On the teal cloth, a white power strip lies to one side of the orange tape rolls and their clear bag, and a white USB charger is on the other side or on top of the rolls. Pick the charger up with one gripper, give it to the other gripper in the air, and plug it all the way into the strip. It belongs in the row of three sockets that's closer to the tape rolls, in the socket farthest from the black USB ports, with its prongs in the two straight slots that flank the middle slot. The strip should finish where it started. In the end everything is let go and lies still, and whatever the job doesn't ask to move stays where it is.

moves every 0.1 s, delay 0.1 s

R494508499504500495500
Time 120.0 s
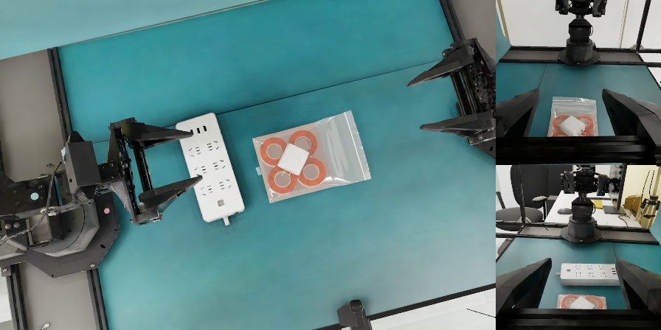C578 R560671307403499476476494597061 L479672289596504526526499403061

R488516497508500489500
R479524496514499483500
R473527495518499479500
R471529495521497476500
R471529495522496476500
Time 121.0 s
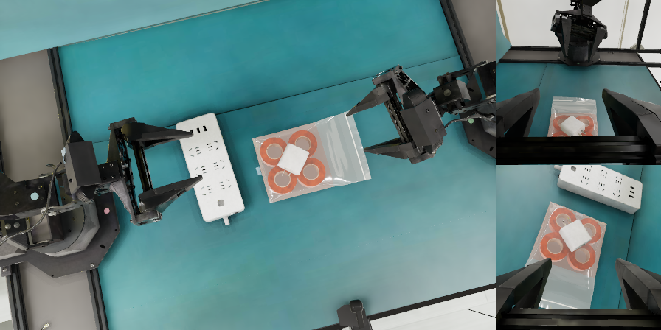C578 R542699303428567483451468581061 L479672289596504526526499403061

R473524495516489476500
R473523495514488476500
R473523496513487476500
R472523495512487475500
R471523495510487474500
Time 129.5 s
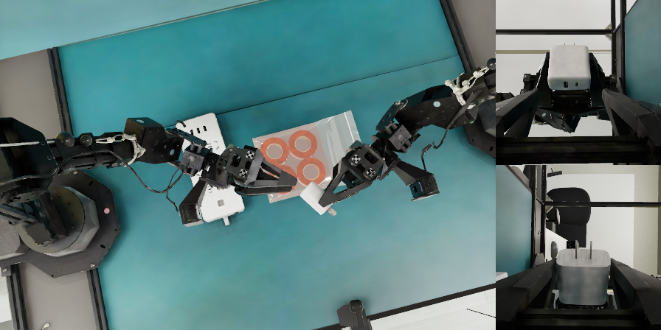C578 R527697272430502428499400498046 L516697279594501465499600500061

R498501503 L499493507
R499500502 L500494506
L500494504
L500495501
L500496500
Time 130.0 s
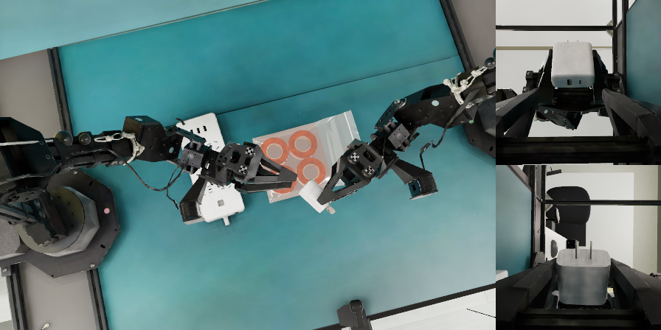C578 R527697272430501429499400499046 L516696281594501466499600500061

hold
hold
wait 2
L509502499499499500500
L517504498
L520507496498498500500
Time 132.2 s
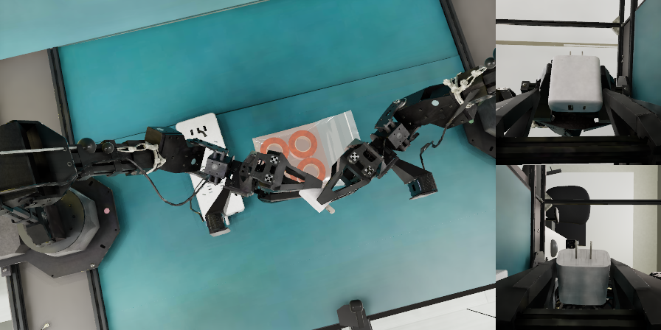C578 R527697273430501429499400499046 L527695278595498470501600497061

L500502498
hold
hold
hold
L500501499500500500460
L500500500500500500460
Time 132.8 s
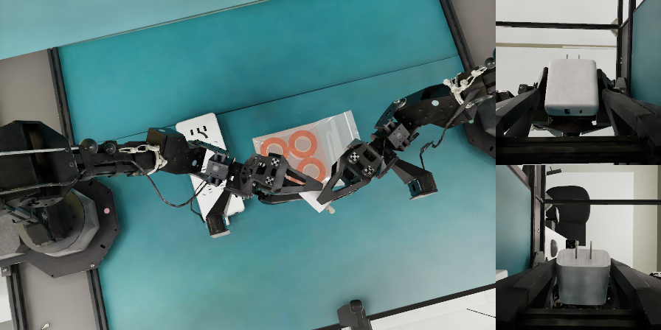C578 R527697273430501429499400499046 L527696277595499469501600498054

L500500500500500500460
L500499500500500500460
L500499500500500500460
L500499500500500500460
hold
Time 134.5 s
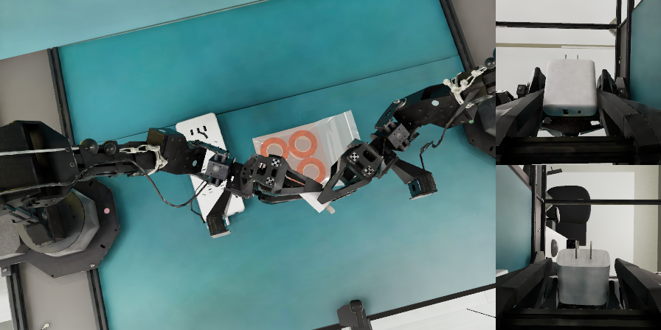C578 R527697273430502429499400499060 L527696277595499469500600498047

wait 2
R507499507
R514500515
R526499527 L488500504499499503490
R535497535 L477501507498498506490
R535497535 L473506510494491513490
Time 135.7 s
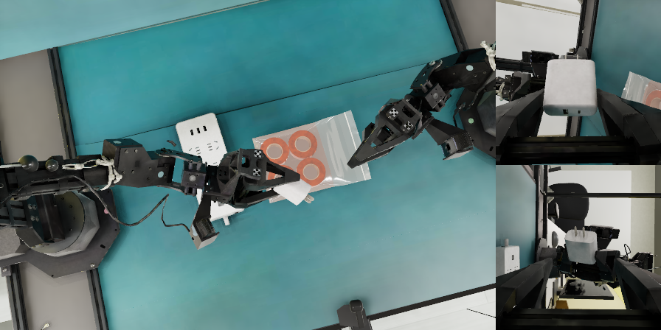C578 R542696290430501429500400499060 L516697281596525490474594478047

R504501499 L483516505488479524490
R503501499 L485513506489478523490
R503501499 L486510506489478522490
R503502499 L486510506489478522490
R502501499 L487509505489478522490
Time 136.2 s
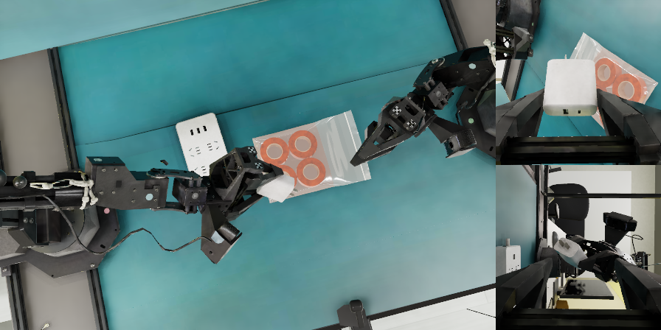C578 R543696290430501429500400499060 L509702283582557513456574450047

L486508505489477522490
L486508505490477522490
L486511505490478522490
L486512504490478523490
L486511505490478523490
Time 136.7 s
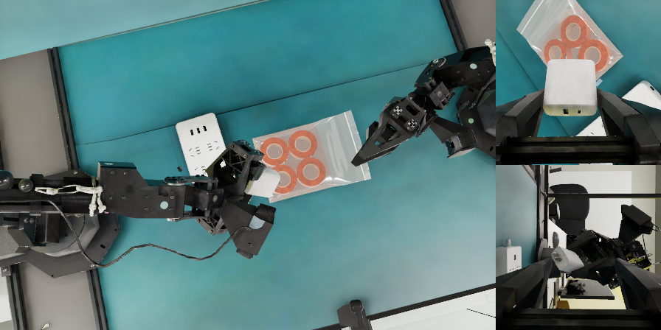C578 R544696290430501429500400499060 L503705284553581524460549423047

L486510504491478523490
L486510504491478523490
L485510505491478523490
L484510507491477523490
L484510508490477523490
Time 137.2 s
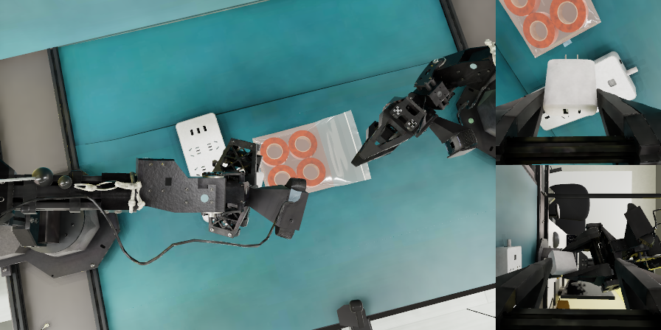C578 R544696290430501429499400499060 L496708284516596521478525406047

L484509508490477523490
L484508508490477523490
L483508508490477523490
L483508507488478523490
L484508506487479522490
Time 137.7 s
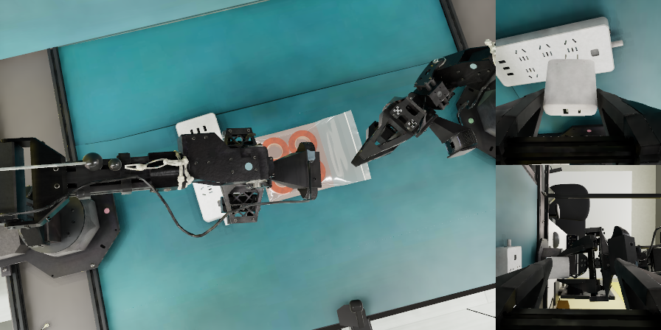C578 R544696290430501429499400499060 L490711286479598504508506401047

L487518506491482519490
L488528506495486516490
L492530505497493510490
L495527504498497506490
L494518504499499504490
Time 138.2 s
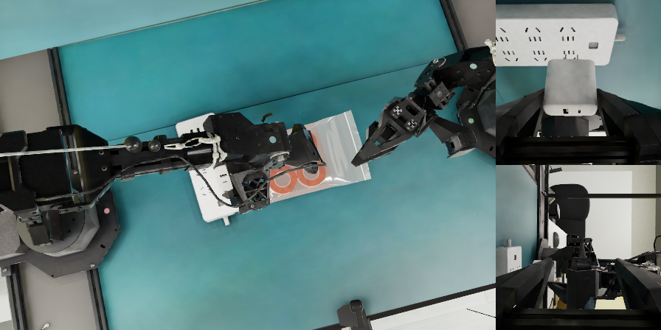C578 R544696290430501429499400499060 L486720287460591488529500404047

L493511503499500504490
L494506503500500503490
L494505503500500503490
L493504504500500503490
L493504503499500504490
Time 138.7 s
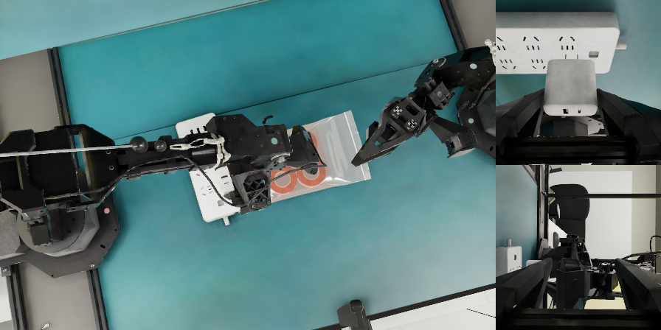C578 R544696290430501429499400499060 L486723287460591488529500404047

L494503503499500503490
L496502503
L498500502
hold
hold
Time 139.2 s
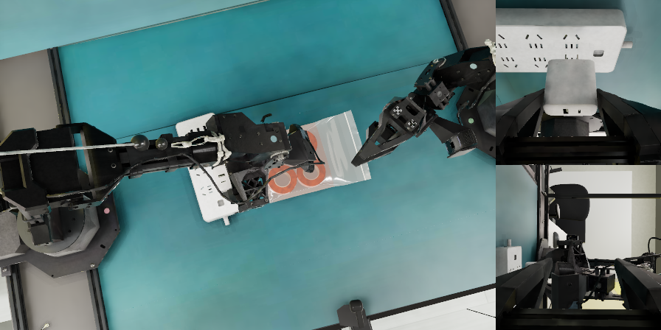C578 R544696290430501429499400499060 L485724288458590487530501405047

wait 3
L499503499
L498506499
L498507499
L498508499501500500490
L498508498
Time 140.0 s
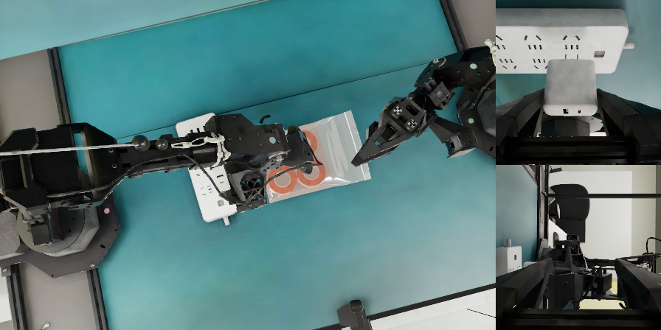C578 R544696290430501429499400499060 L484725287457589487530501404047

L498508498
L499505498
L500502499
hold
L501501498
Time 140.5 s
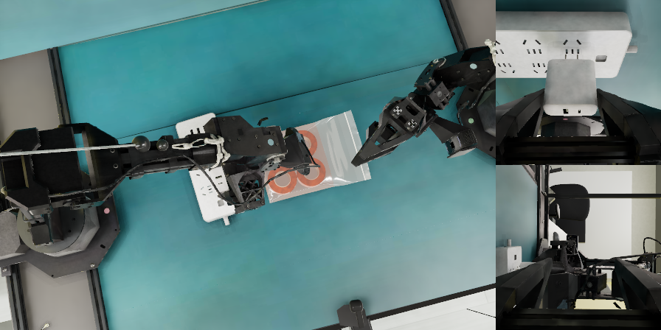C578 R544696290430501429499400499060 L483727287457589488530501404047

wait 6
L500501499
hold
hold
hold
hold
hold
L500501500
hold
L500502500
L500502500
L500502500
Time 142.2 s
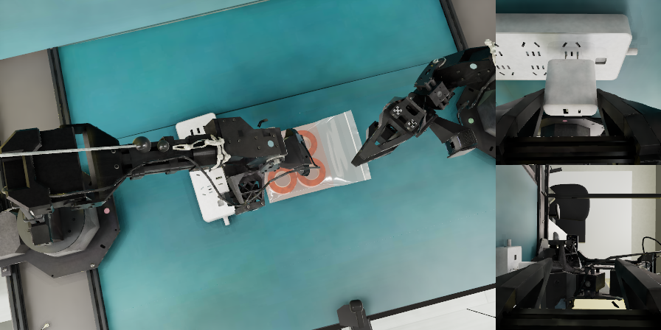C578 R544696290430501429499400499060 L483728287457589488529501404047

L500502500
L500502500
L500502499
L500502499
L500502500
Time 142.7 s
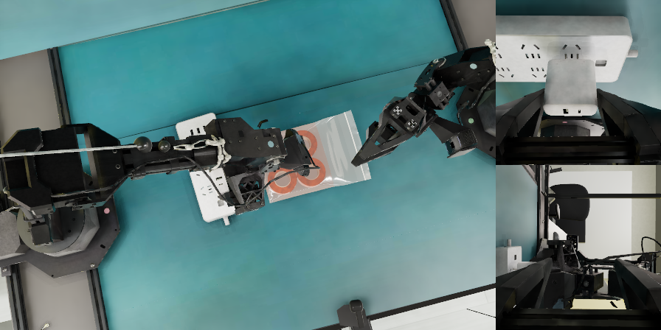C578 R544696290430501429499400499060 L483729287457589488529501404047

hold
hold
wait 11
L500503500
L499506500
L499507500
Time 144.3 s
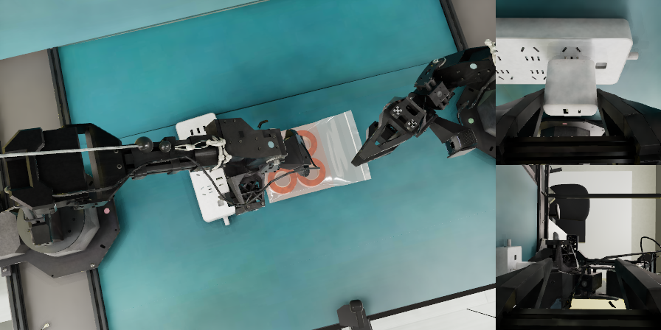C578 R544696290430501429499400499060 L483730287457590488530501404047

L499507500
L499508500
L499508499
L500505499
L499504500
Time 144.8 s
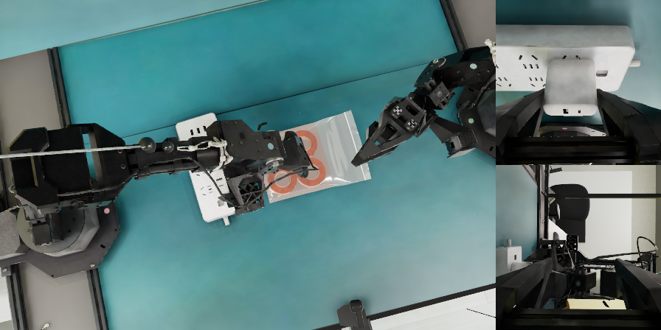C578 R544696290430501429499400499060 L483732287457590488530501404047

L499504500
L500504499
L499503500
L499504500
L499504500
L499504500
L499503500
L499504500
L500504500
L500504499
L499504500
L499504500
L499502500500500500515
L499500500500500500515
L499500500500500500513
hold
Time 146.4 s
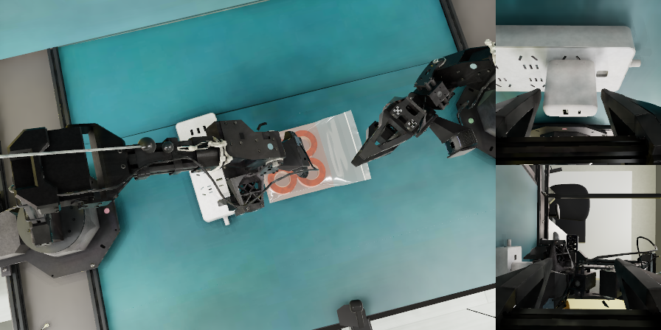C578 R544696290430501429499400499060 L483733287457590488530501404060

L507478502
L514458504
L520442506
L523436506
L516454505501500497500
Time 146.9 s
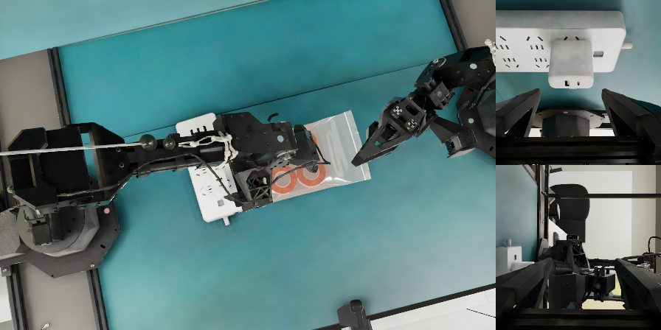C578 R544696290430501429499400499060 L487721288455588487529501404060

L508474503501500497500
L504488501
L503491502
L503491502501500497500
L503491502501500497500
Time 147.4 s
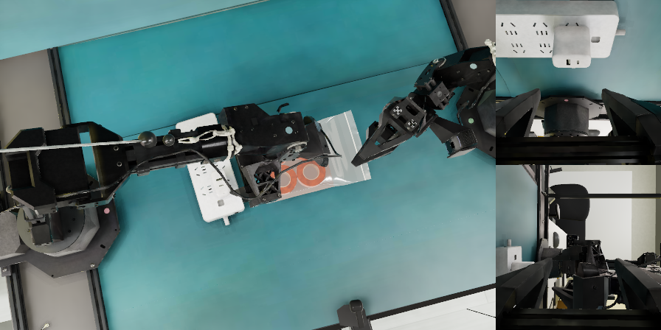C578 R544696290430501429499400499060 L489714289455589488529501404060

L502494500
L502496500
L501498501
hold
hold
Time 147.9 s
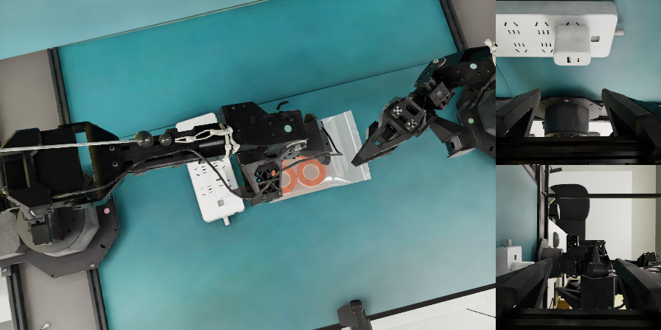C578 R544696290430501429499400499060 L490712289457590488529501404060

hold
hold
hold
hold
hold
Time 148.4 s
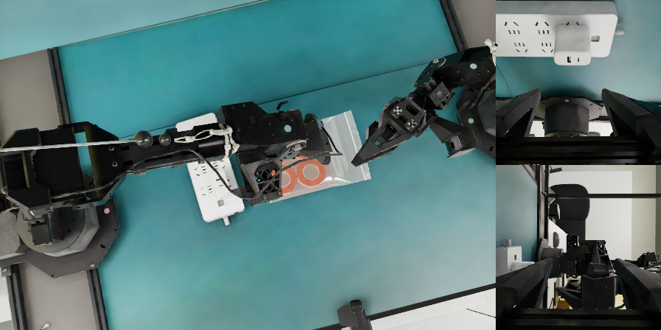C578 R544696290430501429499400499060 L490712289457590488529501404060

hold
hold
hold
hold
hold
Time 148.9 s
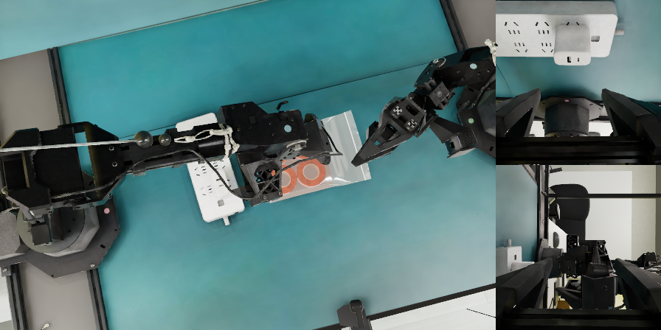C578 R544696290430501429499400499060 L490712289457590488529501404060

done
